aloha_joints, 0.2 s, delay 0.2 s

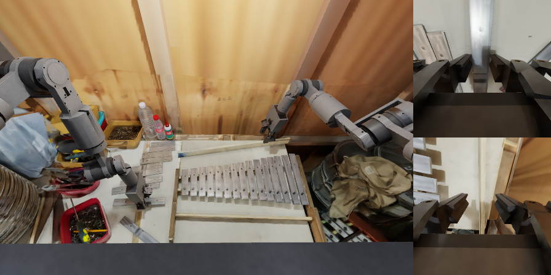R joints 153 -75 -114 -18 42 73 -91, 725 -306 101, 8 10 -99, 98 15 9, 49. L joints 3 81 73 -101 -29 17 -72, 409 275 37, 0 1 -100, -100 -4 0, 32. Torso joints 39. Base. Camera 107 1 931, 59 0 -81, 0 -100 0
[0.054, 1.408, 1.274, -1.759, -0.512, 0.301, -1.254, 0.44, 2.674, -1.309, -1.986, -0.313, 0.739, 1.276, -1.590, 0.66, 0.039, 0.000, 0.000, 0.000]

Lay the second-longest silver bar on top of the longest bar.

[0.056, 1.411, 1.267, -1.804, -0.446, 0.359, -1.229, 0.00, 2.674, -1.309, -1.986, -0.313, 0.739, 1.276, -1.590, 0.66, 0.039, 0.000, 0.000, 0.000]
